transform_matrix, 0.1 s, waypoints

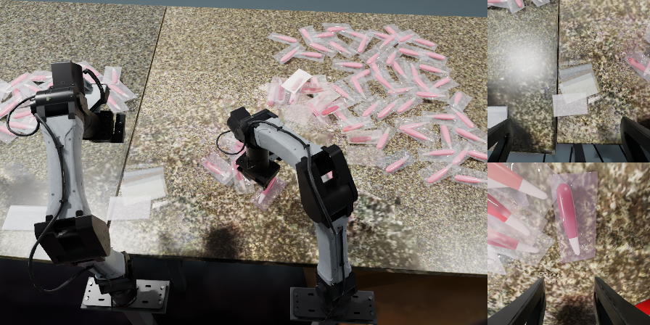R 300 -62 94, 3 -4 -100, -61 -79 1, 45. L 278 312 305, 46 1 -89, 2 -100 0, 98. Camera -357 -56 1102, 58 3 -81, 5 -100 0
right matrix: 0.791 -0.611 0.032 0.300 -0.610 -0.791 -0.036 -0.062 0.048 0.009 -0.999 0.094; gripper: 0.045
left matrix: 0.890 0.024 0.456 0.278 0.020 -1.000 0.014 0.312 0.456 -0.004 -0.890 0.305; gripper: 0.098

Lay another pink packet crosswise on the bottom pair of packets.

right matrix: 0.787 -0.616 0.024 0.298 -0.615 -0.787 -0.040 -0.080 0.044 0.017 -0.999 0.062; gripper: 0.080
left matrix: 0.889 0.024 0.457 0.278 0.020 -1.000 0.014 0.312 0.457 -0.003 -0.889 0.305
